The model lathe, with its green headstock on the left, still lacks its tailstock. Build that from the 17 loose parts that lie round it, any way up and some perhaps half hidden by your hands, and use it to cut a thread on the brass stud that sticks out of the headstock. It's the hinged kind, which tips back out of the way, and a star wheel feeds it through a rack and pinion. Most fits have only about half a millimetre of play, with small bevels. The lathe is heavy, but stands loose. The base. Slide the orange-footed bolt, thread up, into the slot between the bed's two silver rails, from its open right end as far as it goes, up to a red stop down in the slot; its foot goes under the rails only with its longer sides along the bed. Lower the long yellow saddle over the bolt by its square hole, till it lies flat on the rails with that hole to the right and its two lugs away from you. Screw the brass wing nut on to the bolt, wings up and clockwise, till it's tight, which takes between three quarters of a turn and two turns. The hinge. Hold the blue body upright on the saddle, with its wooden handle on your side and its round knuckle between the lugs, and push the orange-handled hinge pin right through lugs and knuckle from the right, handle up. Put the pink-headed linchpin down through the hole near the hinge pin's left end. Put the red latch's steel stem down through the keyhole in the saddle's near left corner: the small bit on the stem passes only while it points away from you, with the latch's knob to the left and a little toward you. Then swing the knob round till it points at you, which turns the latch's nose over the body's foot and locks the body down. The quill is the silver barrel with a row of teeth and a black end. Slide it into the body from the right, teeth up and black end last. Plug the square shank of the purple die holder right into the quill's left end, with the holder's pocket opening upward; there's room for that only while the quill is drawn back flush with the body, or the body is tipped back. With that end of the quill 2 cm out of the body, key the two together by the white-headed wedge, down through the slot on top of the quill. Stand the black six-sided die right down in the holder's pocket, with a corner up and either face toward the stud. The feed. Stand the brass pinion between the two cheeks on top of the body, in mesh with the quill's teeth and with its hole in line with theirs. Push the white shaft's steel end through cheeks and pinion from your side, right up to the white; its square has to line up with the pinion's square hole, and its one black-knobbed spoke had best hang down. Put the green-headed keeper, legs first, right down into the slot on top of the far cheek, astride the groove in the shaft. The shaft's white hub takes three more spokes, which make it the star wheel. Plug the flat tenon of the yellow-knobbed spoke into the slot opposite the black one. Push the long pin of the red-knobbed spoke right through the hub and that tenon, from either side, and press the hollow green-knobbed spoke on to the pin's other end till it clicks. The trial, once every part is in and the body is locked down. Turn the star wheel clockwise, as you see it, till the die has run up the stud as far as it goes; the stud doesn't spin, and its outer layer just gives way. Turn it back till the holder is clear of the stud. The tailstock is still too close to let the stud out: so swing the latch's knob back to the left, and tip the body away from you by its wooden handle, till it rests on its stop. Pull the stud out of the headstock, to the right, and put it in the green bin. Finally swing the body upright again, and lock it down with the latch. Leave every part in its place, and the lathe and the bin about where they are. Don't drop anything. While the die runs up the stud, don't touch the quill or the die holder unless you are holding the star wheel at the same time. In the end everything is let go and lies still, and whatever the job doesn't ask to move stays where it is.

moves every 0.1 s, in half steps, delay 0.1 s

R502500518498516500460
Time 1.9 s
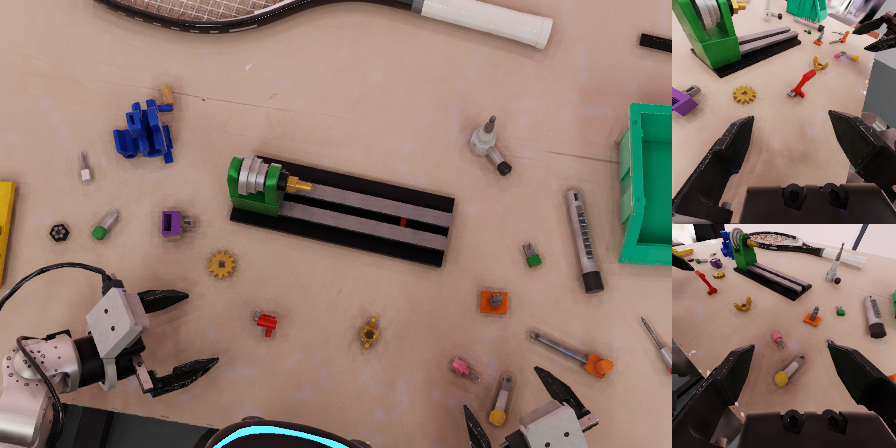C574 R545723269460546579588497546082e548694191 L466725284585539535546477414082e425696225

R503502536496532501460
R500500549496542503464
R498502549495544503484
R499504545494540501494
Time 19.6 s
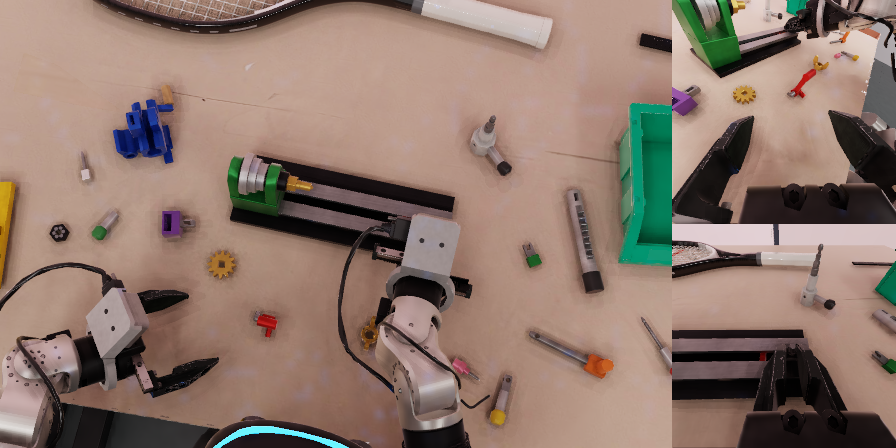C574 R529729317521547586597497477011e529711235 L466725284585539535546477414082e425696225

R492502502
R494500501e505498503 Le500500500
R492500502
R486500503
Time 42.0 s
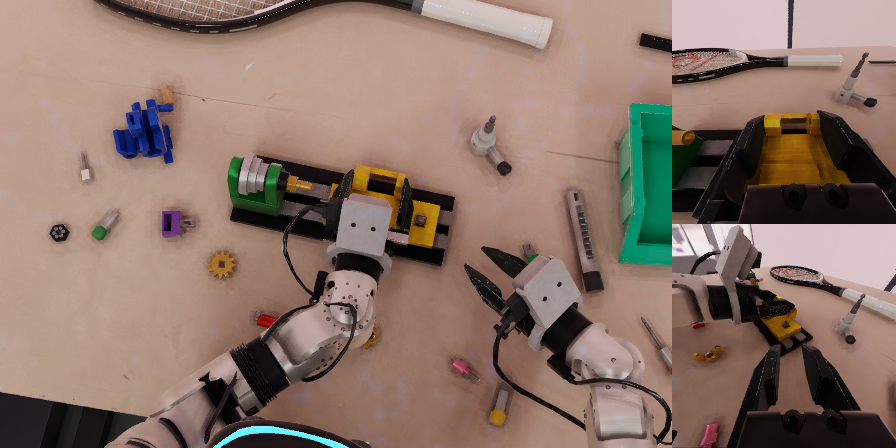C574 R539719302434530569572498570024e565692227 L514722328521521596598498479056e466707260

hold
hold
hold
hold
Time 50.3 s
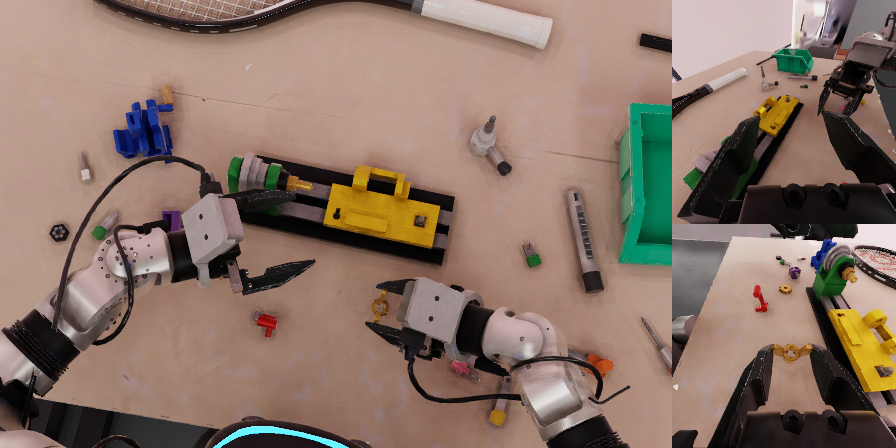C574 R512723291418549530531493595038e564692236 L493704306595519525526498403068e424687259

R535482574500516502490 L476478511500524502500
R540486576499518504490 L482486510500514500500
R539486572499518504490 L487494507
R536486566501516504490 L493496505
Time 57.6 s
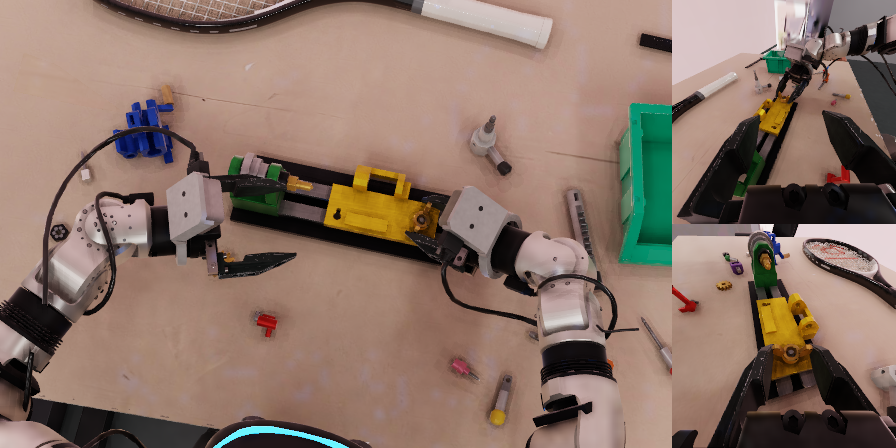C574 R524725315424548544546492588038e555691251 L490701307597520515516498401068e424686262

hold
hold
R500502498500516500490
R500502500500532500490
R502500500500542502490
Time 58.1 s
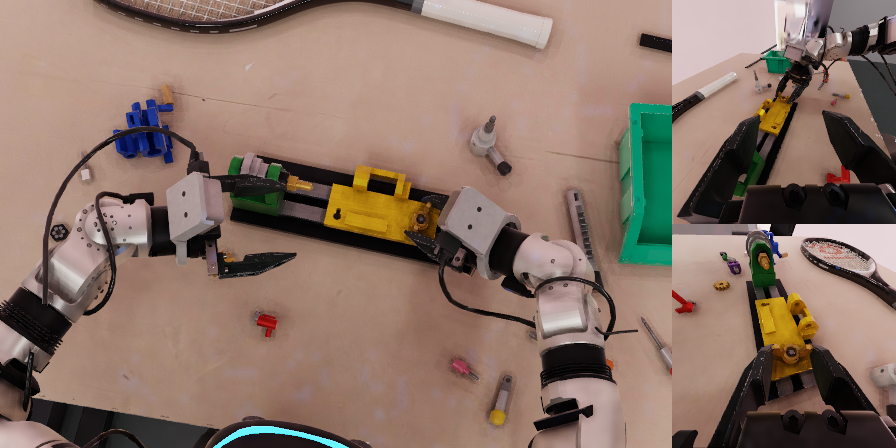C574 R523725316426548548550491586038e556692250 L490701307597520515516498401068e424686262

R502500502498544502490
R502500502498544502490
R502500500496546503490
R502500500496546503490
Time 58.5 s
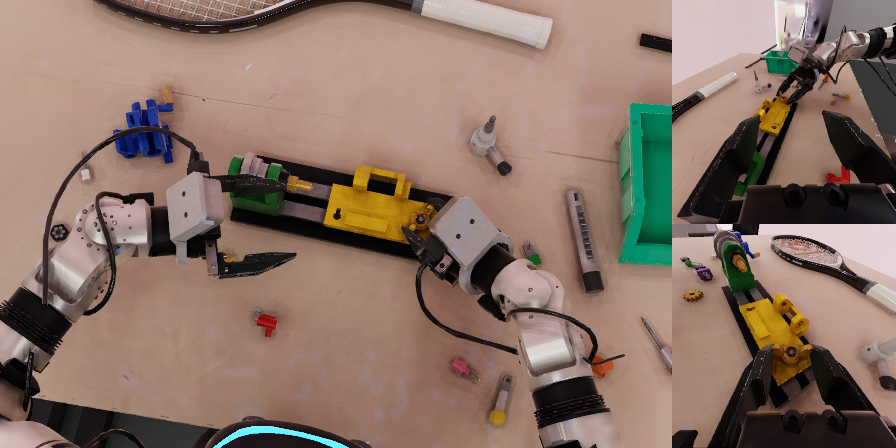C574 R524725316443547568573491568038e558696242 L490701307597520515516498401068e424686262

R504500501498546502490
R504500499498546502490
R504500499498546502490
R504500499498546502490
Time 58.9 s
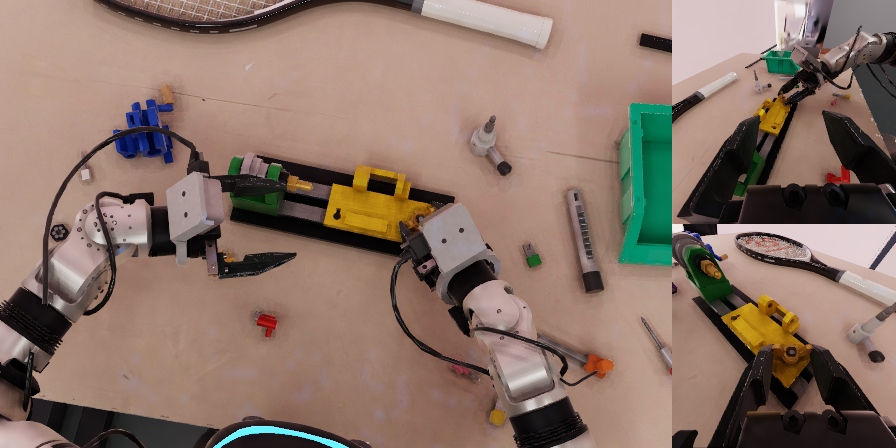C574 R524725317461547579587491548038e555700239 L490701307597520515516498401068e424686262

R505500497498546502490
R505500497498546502490
R505498495498544502490
R505498495498544502490
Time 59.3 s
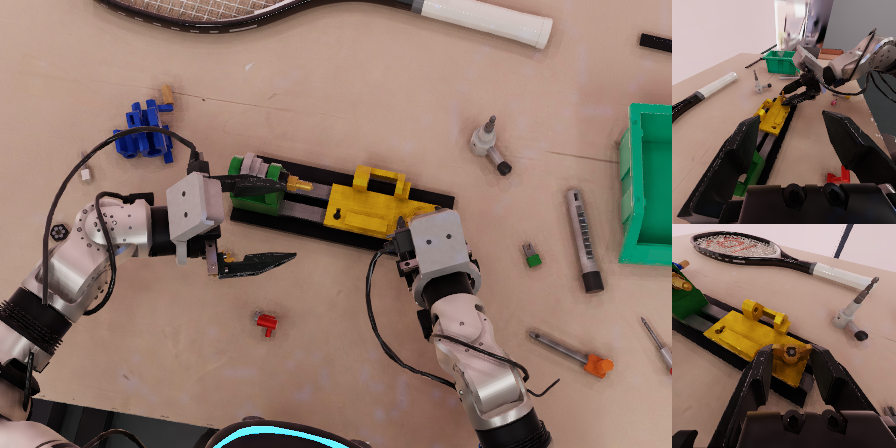C574 R524725317487547587598492519038e547705237 L490701307597520515516498401068e424686262

R507498495500546502490
R507498496500546500490
R508500498500546500490
R508500500500546500490
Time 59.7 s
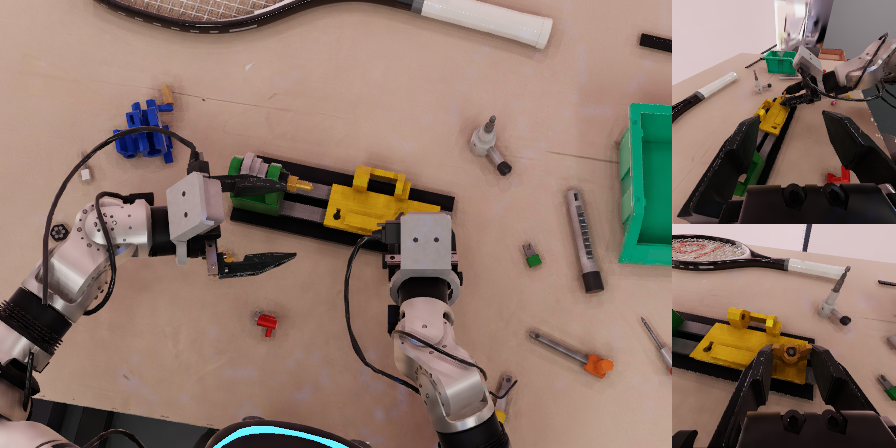C574 R525725317507547588600493496038e539709237 L490701307597520515516498401068e424686262

R506502501500546500490
R506500499502530498514
R504500499502514498512
R504498497502504498511
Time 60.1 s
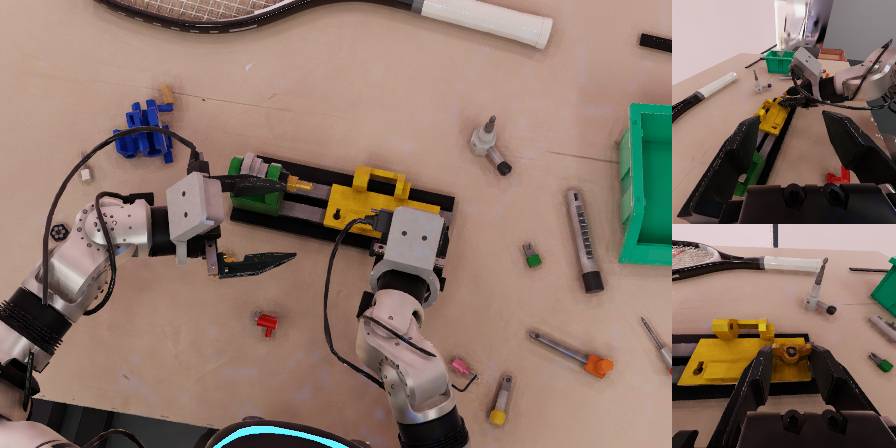C574 R525726317525548584597494475048e530710239 L490701307597520515516498401068e424686262

R504494499
R502494500
R502494500
R502494500
R500494500
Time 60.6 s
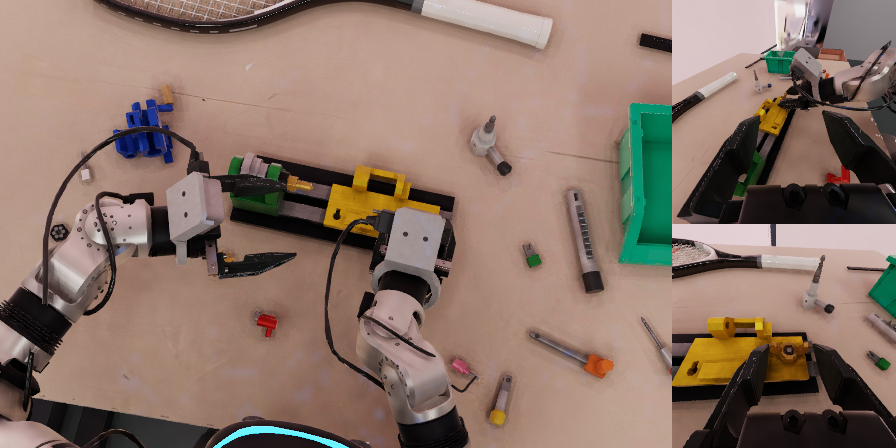C574 R526726317527548584596493473049e530710239 L490701307597520515516498401068e424686262

R500494502
R498496502
hold
hold
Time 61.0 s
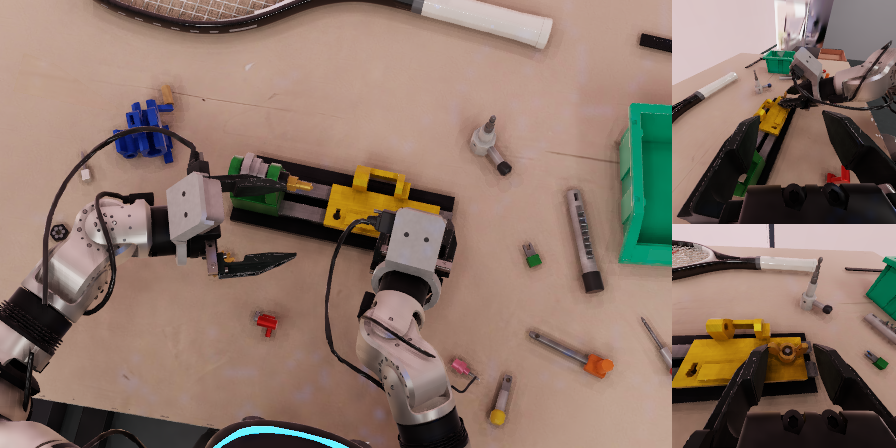C574 R526725317527547584596494473049e530710238 L490701307597520515516498401068e424686262

hold
hold
R498498502496484501500
R496498503492468502500
R492498502489456504500
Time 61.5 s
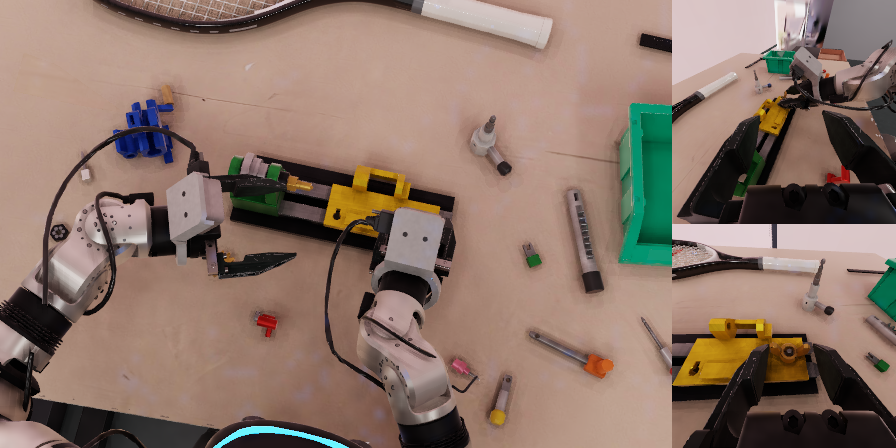C574 R526725317523548585597493478049e532709239 L490701307597520515516498401068e424686262

R494498499487454507500
R492498500487454505500
R493500497487454505500
R493500497486456503500
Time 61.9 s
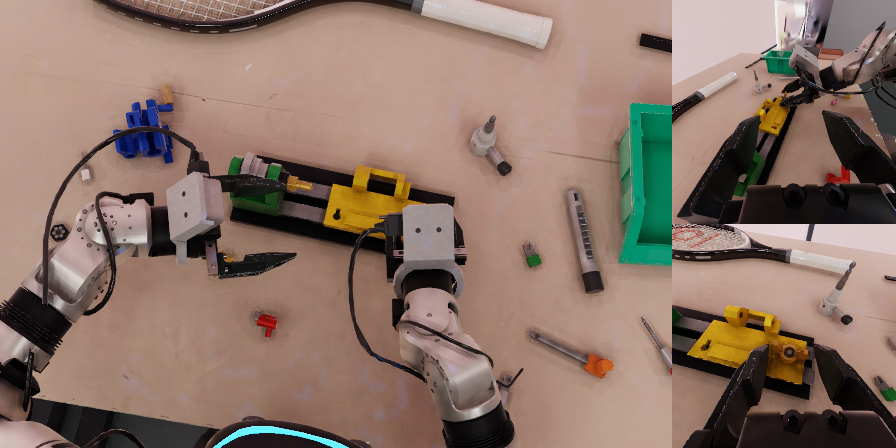C574 R525725317499554584600492506049e542707241 L490701307597520515516498401068e424686262

R498500498486456503500
R496502499484456501500
R499504496484456501500
R499502496486458501500
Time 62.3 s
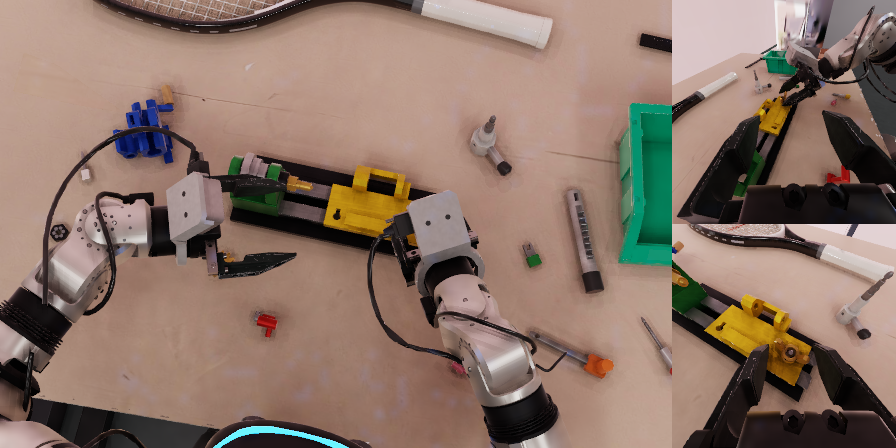C574 R524725317475561575593493537049e552699244 L490701307597520515516498401068e424686262

R502500498485458499500
R502498502487458496500
R509498502489458494500
R511500502489460494500
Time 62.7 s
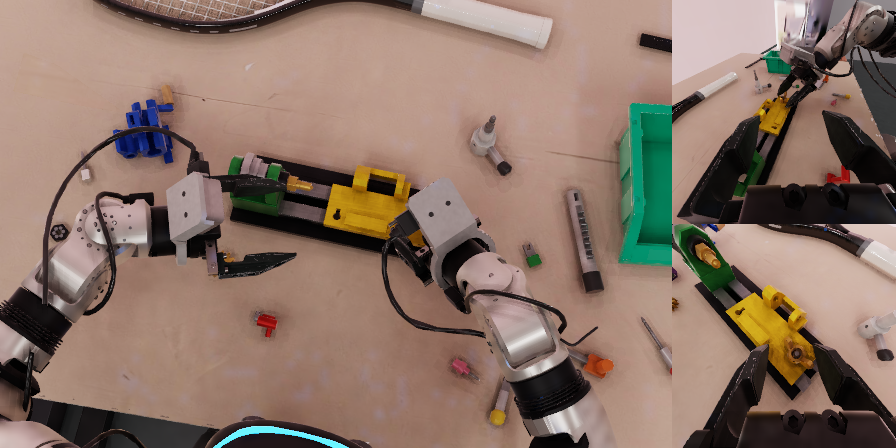C574 R522725316458567561581496559049e557692248 L490701307597520515516498401068e424686262

R513498502491460494500
R513496502491460494485
R517496503492460491485
R515496505494462489491
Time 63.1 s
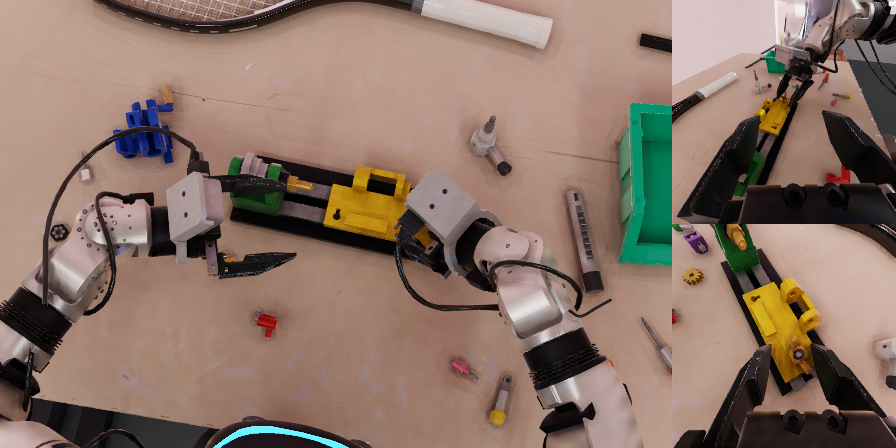C574 R522725315446572543562498579040e558686253 L490701307597520515516498401068e424686262

R517498505494462489500
R513496504494460491500
R515496505494460491500
R516496507499476494500
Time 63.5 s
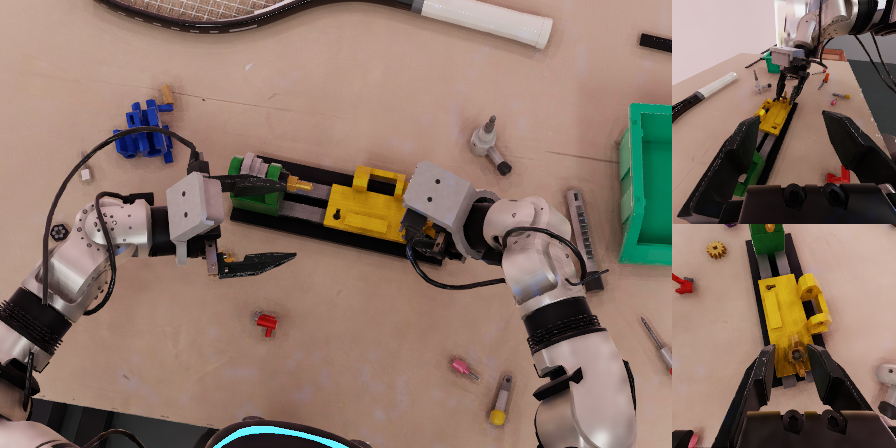C574 R522726314442578524538499592035e555682259 L490701307597520515516498401068e424686262

R516494507502492498500
R514490507502504500465
R512490508500506500465
R511492504498506500479
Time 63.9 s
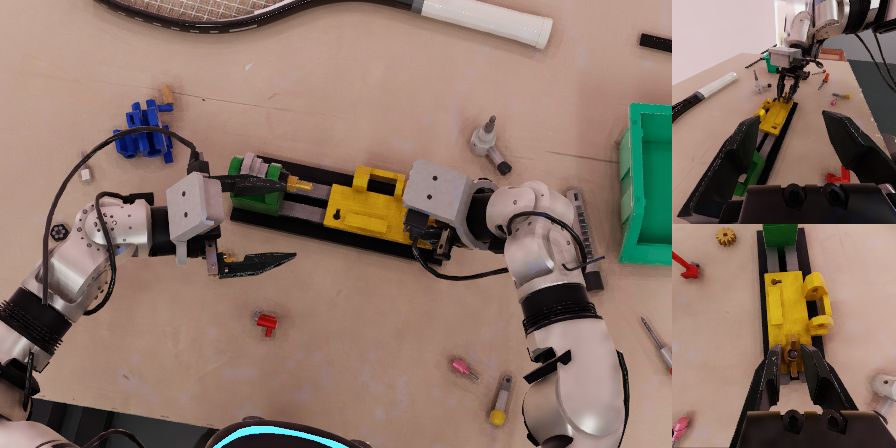C574 R523726315442579520530498595020e552680261 L490701307597520515516498401068e424686262

R509492502498504502482
R509492502498504502482
R507494503500504502482
R505494503
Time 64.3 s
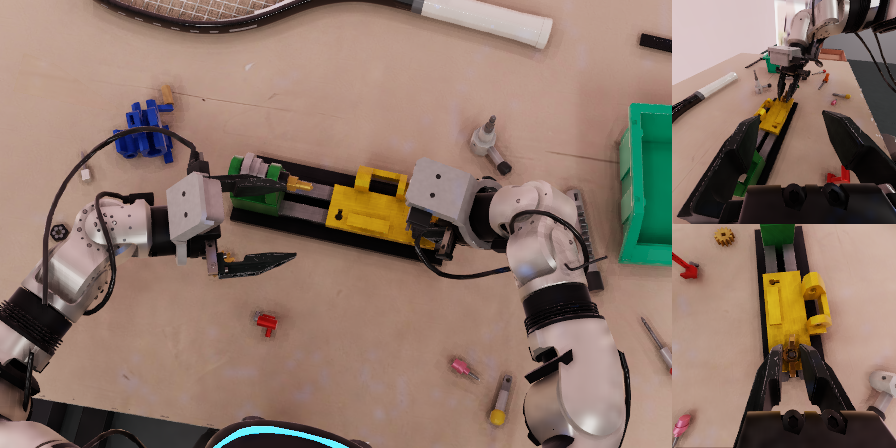C574 R524726315442579520531499595019e553680261 L490701307597520515516498401068e424686262

R503496504
R501498504
R499498504
hold
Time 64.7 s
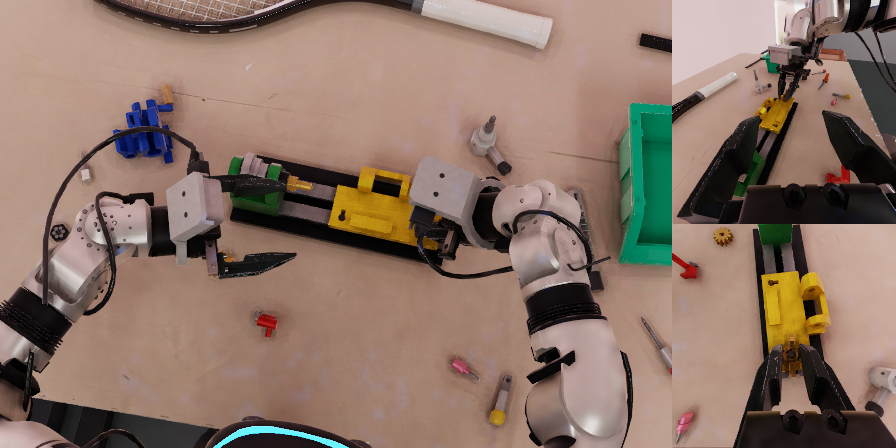C574 R525725315443580520532499595019e553680261 L490701307597520515516498401068e424686262

hold
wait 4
R494500499497498496490
R488500500497498495490
R488500500497498495490
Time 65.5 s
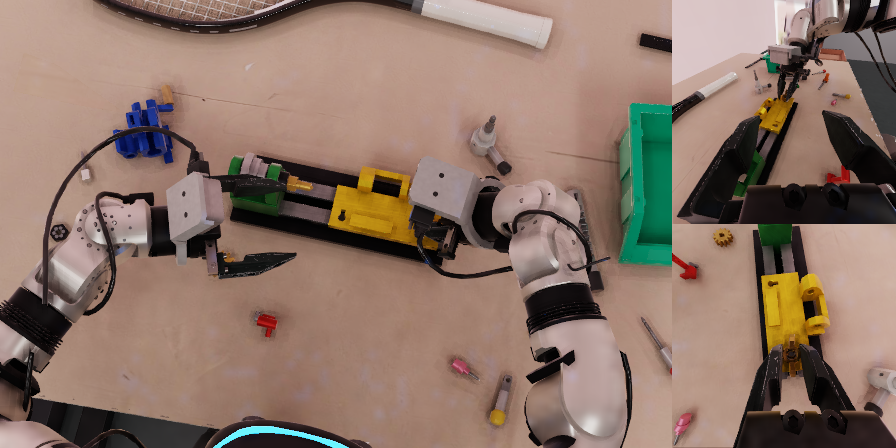C574 R524725315443580520532499595019e553680261 L490701307597520515516498401068e424686262

R485500499496496493490
R481498498496496491490
R481498498498496492490
R487498498
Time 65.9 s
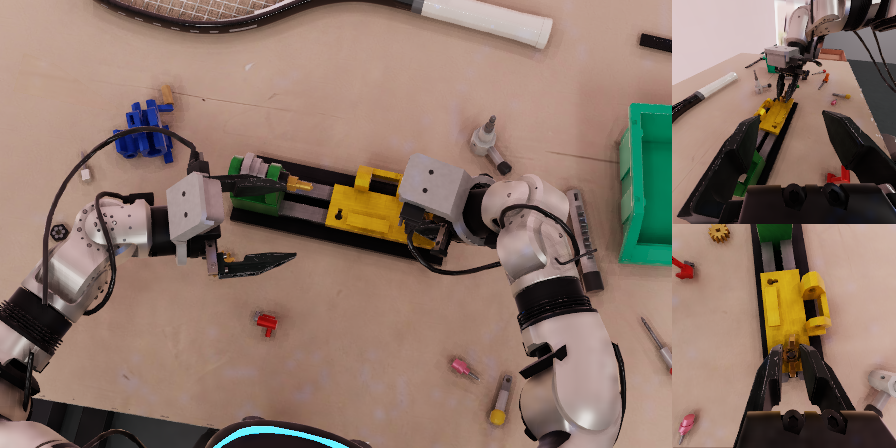C574 R523726315447583519533499595019e551679262 L490701307597520515516498401068e424686262

R489498498
R491498498
R491498498
R491498498
R491498498
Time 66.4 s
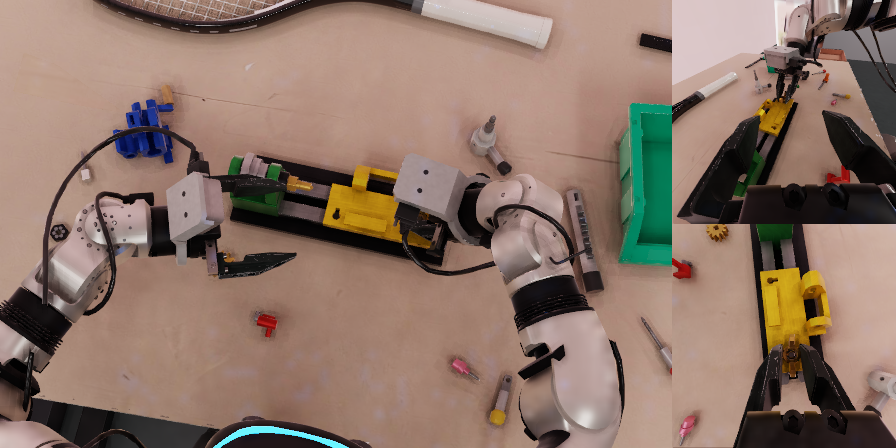C574 R522726315448583519532499595019e551679263 L490701307597520515516498401068e424686262

R494498499
R494498499
R494498499
R494498499
R494498499
R496498501498514502490
R498498500498532502490
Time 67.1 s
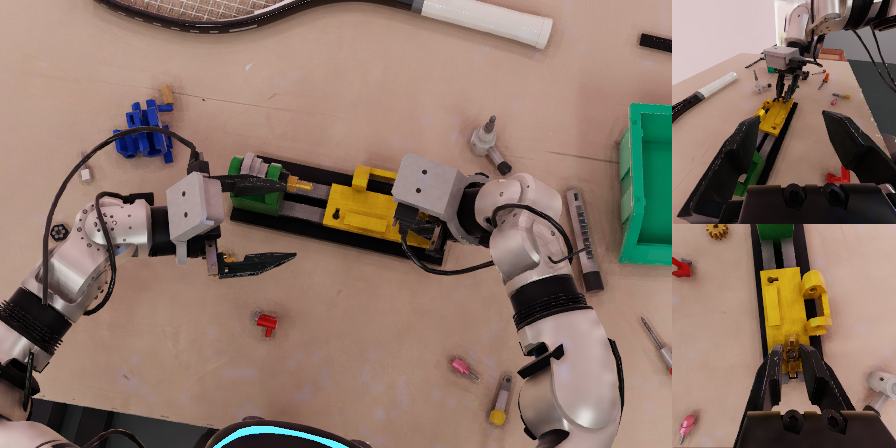C574 R522726315449584519532499595019e551679262 L490701307597520515516498401068e424686262

R496496501499544504490
R496496501499548504490
R496496501499548504490
R496496501499548504490
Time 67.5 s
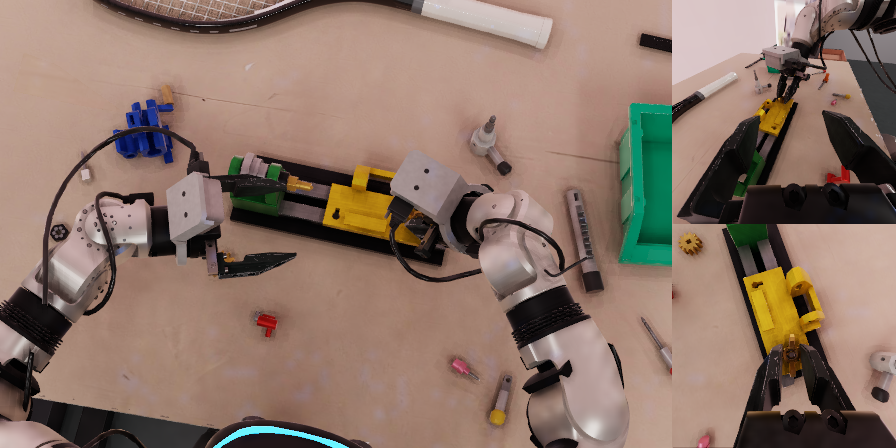C574 R523726316455584531554498584019e553681260 L490701307597520515516498401068e424686262

R498496500499548504490
R500496500498548502490
R500496500498548502490
R500496498499546504490
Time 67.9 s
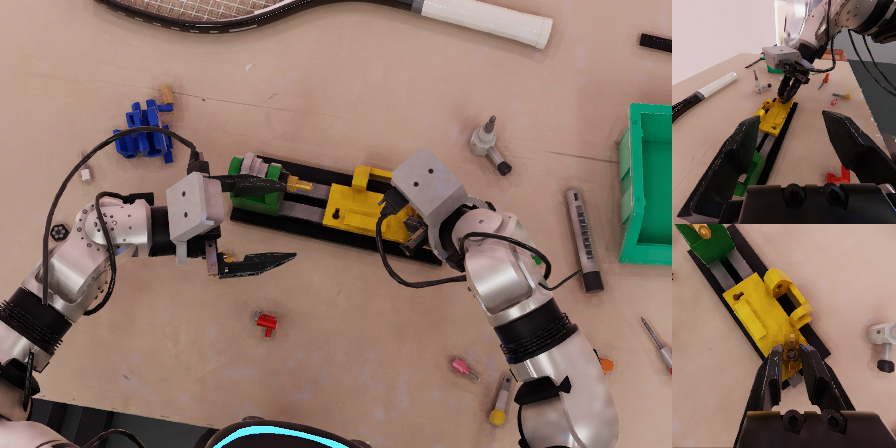C574 R523726317466584543576498565019e552685259 L490701307597520515516498401068e424686262

R500496498499546504490
R500494498499546504490
R500494498499546504490
R500494498501546504490
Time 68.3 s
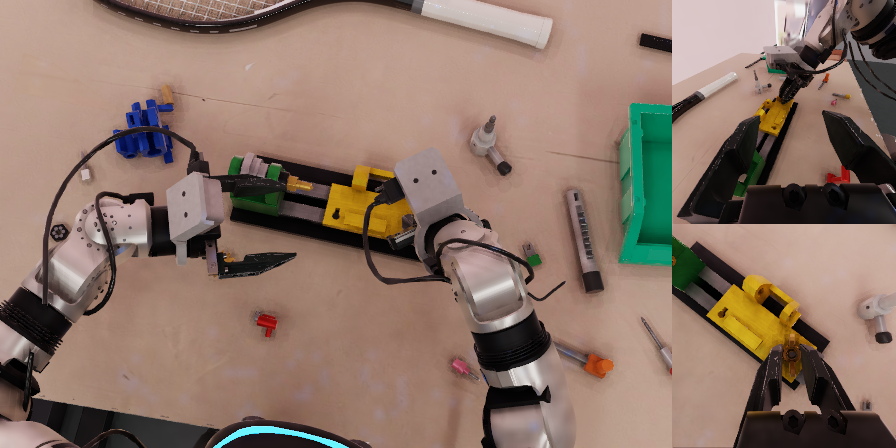C574 R523726317479584551592498540019e545692258 L490701307597520515516498401068e424686262

R500494500500546502490
R498494500500544502490
R498494498501544504490
R498494500503544504490
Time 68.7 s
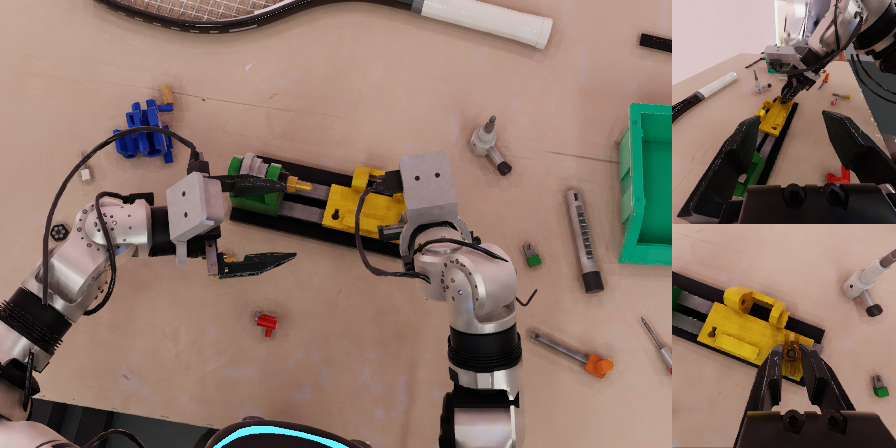C574 R524726317495584554599498512019e536697258 L490701307597520515516498401068e424686262

R496494501503526504514
R494492501502510502510
R494494501502498498508
R503502495499498494500
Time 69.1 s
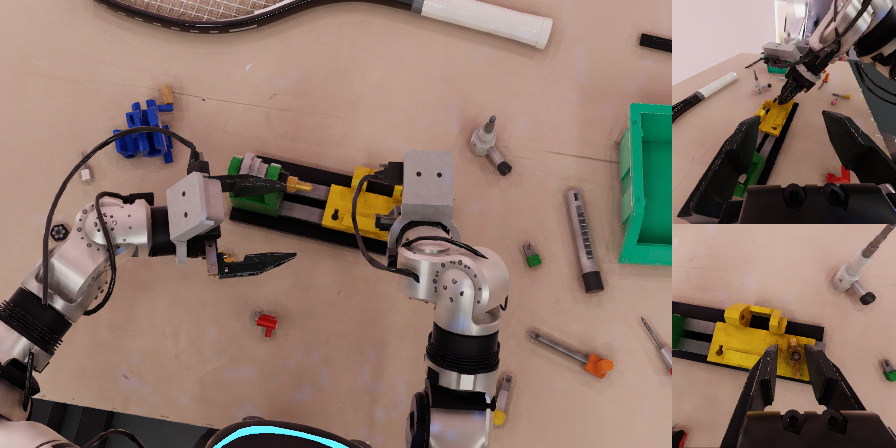C574 R523724318500583556600503496029e529698258 L490701307597520515516498401068e424686262

R503504493498498492500
R505506493496498493500
R507508493497498495500
R505508495
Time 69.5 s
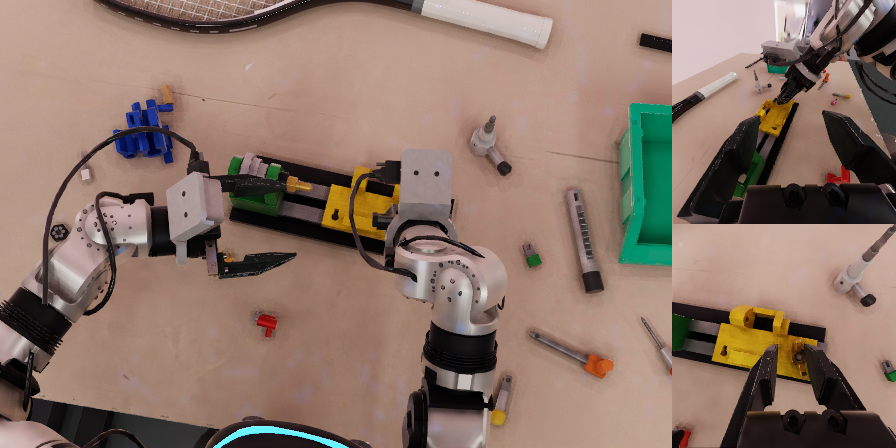C574 R522724318500583556600502497029e529698258 L490701307597520515516498401068e424686262

R505506495
R502504498
R502504498
R502504498
R502504498
hold
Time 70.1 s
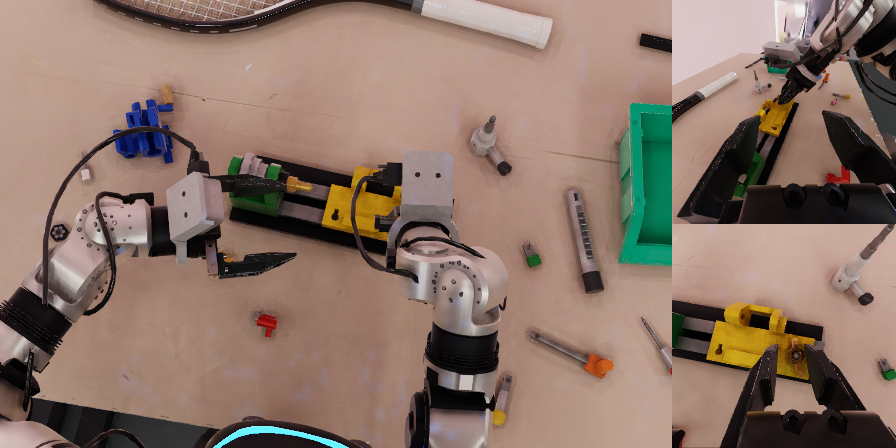C574 R523725317501583556600501497029e529698258 L490701307597520515516498401068e424686262

hold
hold
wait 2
R500496500504486499525
R502496498506472499525
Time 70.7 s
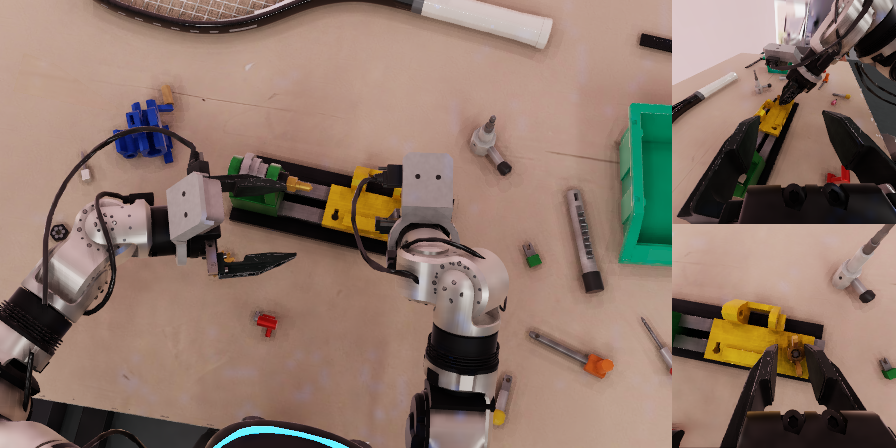C574 R523725317500583555600501498034e531698257 L490701307597520515516498401068e424686262

R501496494510460498496
R495496495510456500483
R489500496511454502489
R491502498511456504500
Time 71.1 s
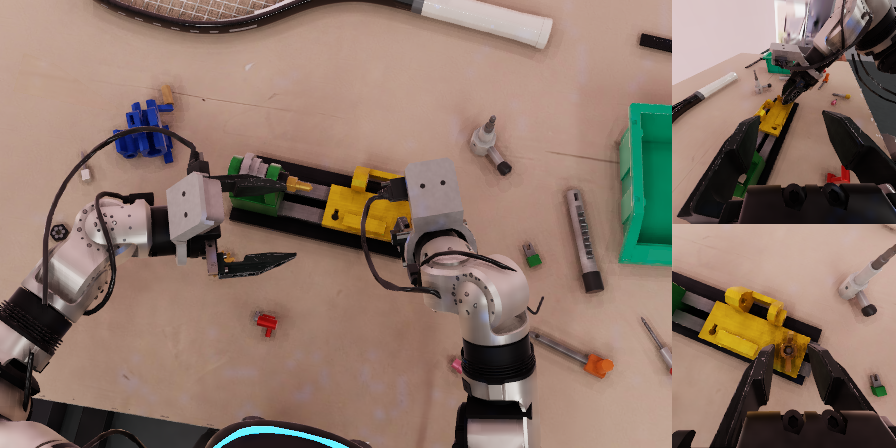C574 R525725316490581558598498520036e542697256 L490701307597520515516498401068e424686262

R490500500507472505500e553474489
R492498502505488503500e525486495
R492496502503498504465
R501496504502502502465
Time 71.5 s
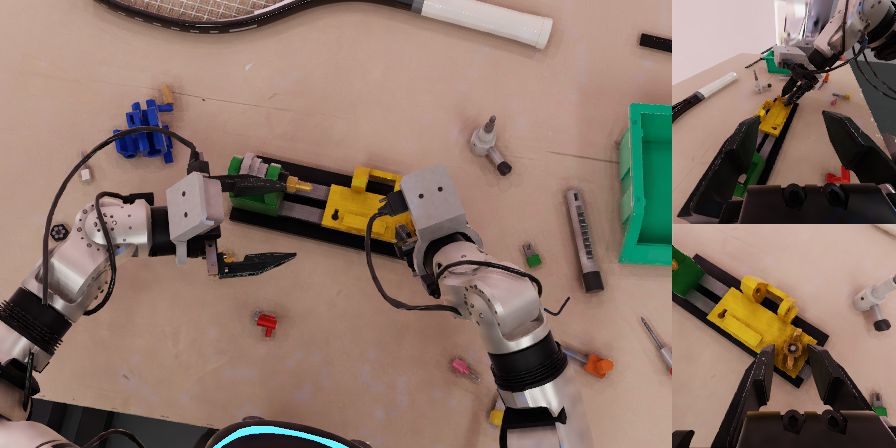C574 R523726315479579558593498536029e550693254 L490701307597520515516498401068e424686262

R503496504500502502479
R498496502500500502482
R500496502500500502482
R500496502500500502482
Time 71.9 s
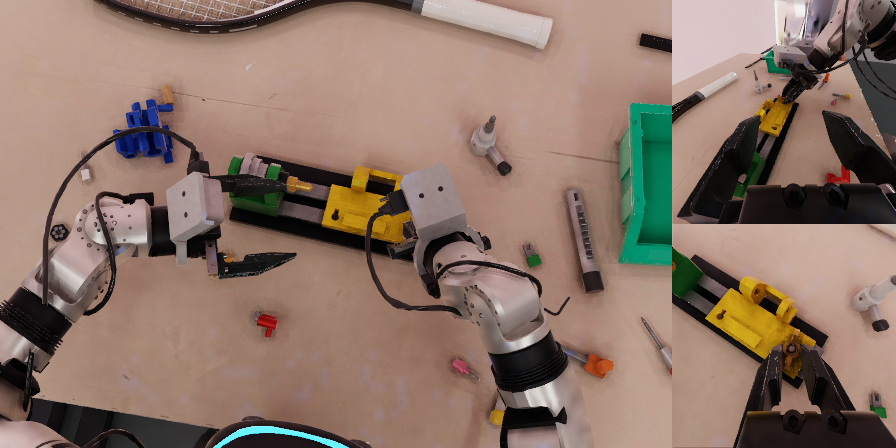C574 R524726315480579558594498535019e551693254 L490701307597520515516498401068e424686262

R500496502
hold
hold
hold
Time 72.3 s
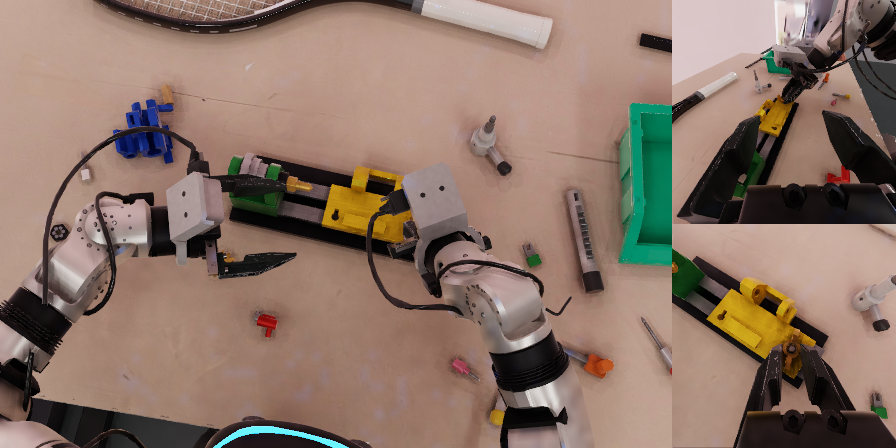C574 R524726315479579558594499535019e551693254 L490701307597520515516498401068e424686262

hold
R494500499492498500490
R489502498484496499490
R487502496482496500490
R487502496488498502490
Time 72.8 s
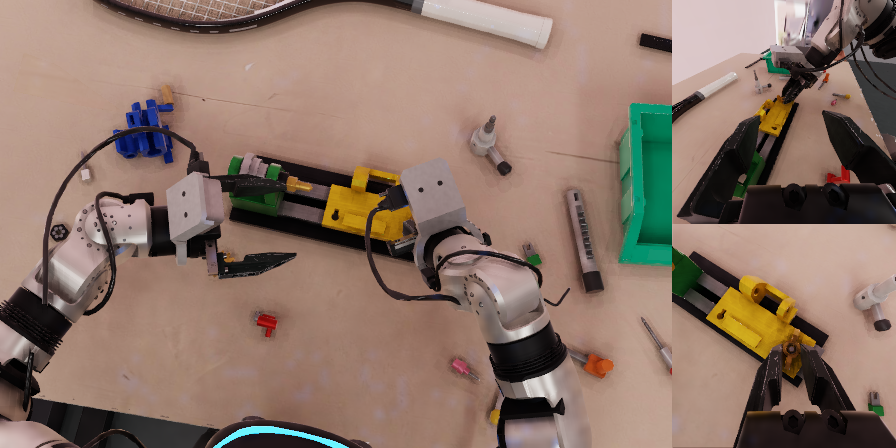C574 R524726315480582553593500536019e550692256 L490701307597520515516498401068e424686262

R487502496
R489500496
R491500498
R491500498
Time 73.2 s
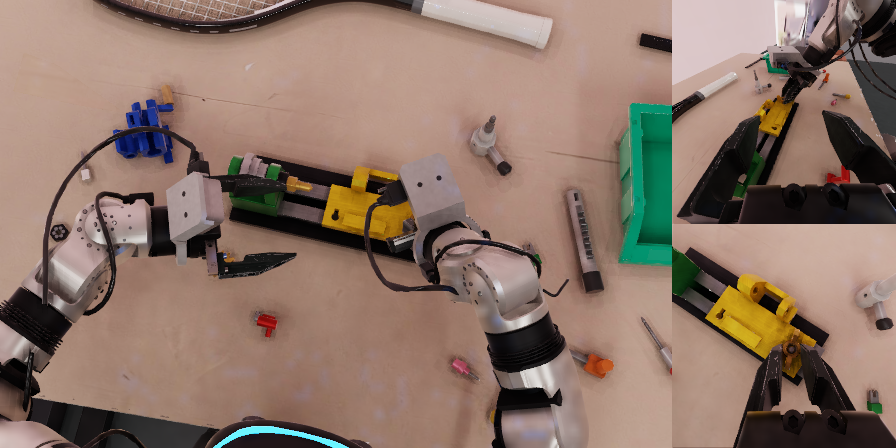C574 R524726315481584551594500535019e549690258 L490701307597520515516498401068e424686262

R489500496
R489500496
R491500498
R491500498498512502490
R493500497498528502490
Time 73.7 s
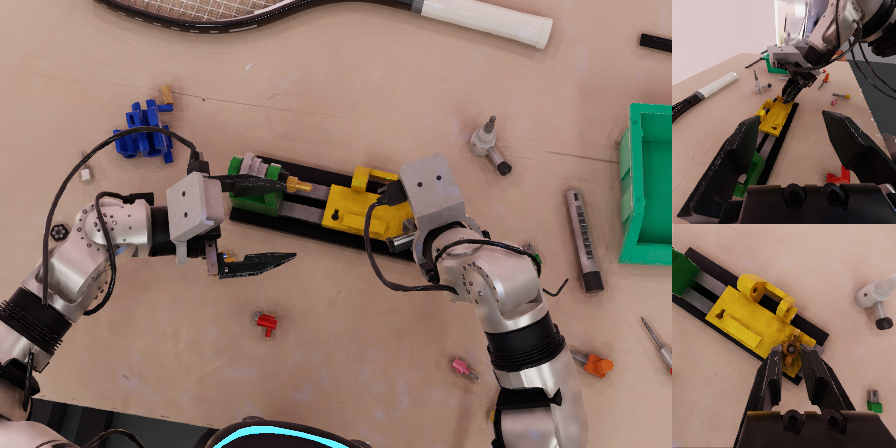C574 R524726315482584551594500534019e548691258 L490701307597520515516498401068e424686262

R493500497499538504490
R495496493501540506490
R496492491501540506490e455528491
R494490491501540504490e464520491
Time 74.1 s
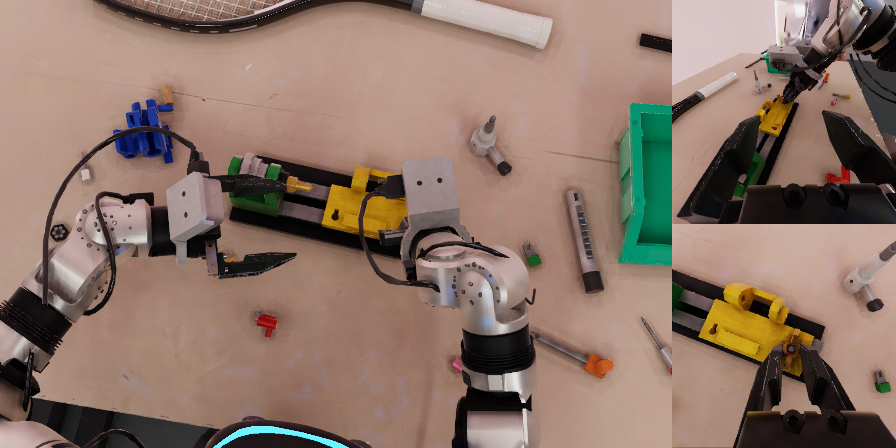C574 R524726315495584554600500509019e539697257 L490701307597520515516498401068e424686262

R493492495501538504490
R494492501501542504490
R495492503502526502514
R495490505502512502510
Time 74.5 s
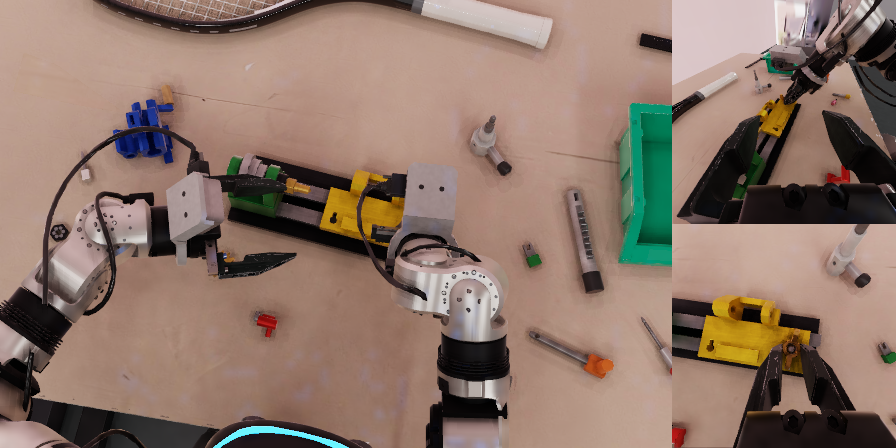C574 R523726314506585553599502486020e533700256 L490701307597520515516498401068e424686262

R497492505504502499508
R504496501
R504498501
R504498499
